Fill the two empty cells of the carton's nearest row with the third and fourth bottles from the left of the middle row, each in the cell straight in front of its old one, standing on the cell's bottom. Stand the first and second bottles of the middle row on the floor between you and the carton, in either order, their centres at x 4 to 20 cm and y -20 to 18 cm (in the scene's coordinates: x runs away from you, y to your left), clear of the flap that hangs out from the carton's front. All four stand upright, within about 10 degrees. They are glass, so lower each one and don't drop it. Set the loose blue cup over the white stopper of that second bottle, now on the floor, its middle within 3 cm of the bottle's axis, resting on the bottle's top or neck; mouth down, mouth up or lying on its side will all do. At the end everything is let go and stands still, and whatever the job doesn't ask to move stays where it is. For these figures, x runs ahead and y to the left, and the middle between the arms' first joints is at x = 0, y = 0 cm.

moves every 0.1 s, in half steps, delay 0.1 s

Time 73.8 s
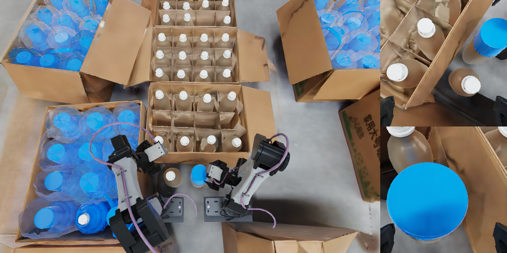C571 R527751277433568529533493594089 L469712289546585526551498414089

R520410502481514508500
R507436491477512510500
R502454486477510512500
R500476484479508510500
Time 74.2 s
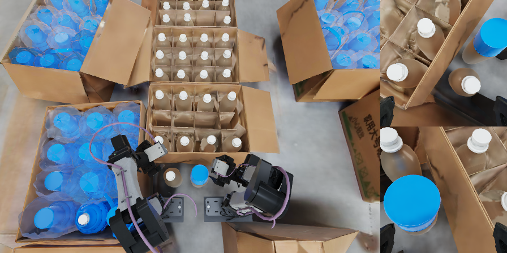C571 R531738281435568533538491592089 L469712289546585526551498414089

R500486486485506506500
R504490496492506503500
R508492503496506502500
R508494505
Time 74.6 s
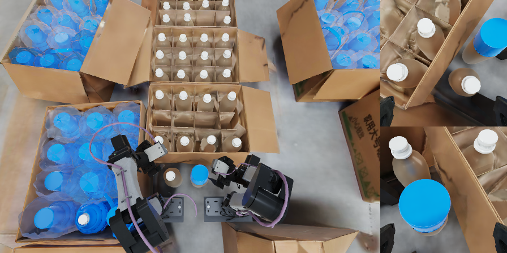C571 R530736279433568530540499592089 L469712289546585526551498414089

R508494505
R507494507
R507496507
R504498504
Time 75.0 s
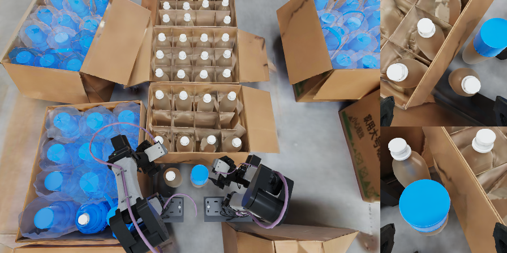C571 R531736279433568530541500591089 L469712289546585526551498414089

hold
hold
hold
hold
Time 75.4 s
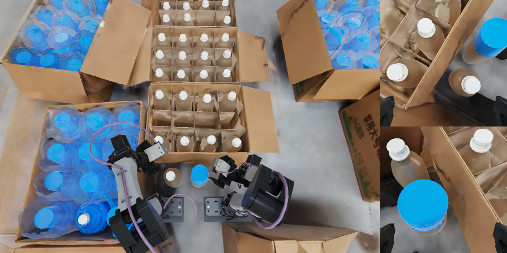C571 R531735279433568531542500591089 L469712289546585526551498414089

hold
hold
hold
hold
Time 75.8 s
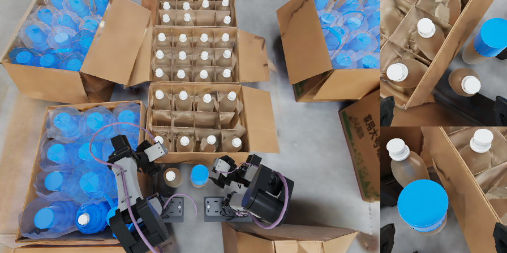C571 R531735279433568531542500591089 L469712289546585526551498414089

hold
hold
hold
hold
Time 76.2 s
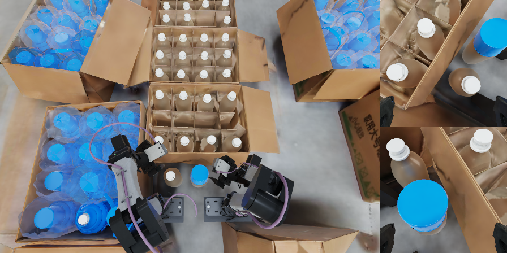C571 R531735279433568531542500591089 L469712289546585526551498414089

hold
hold
hold
hold
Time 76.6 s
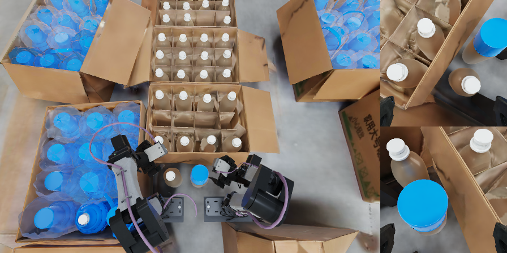C571 R531735279433568531542500591089 L469712289546585526551498414089

done
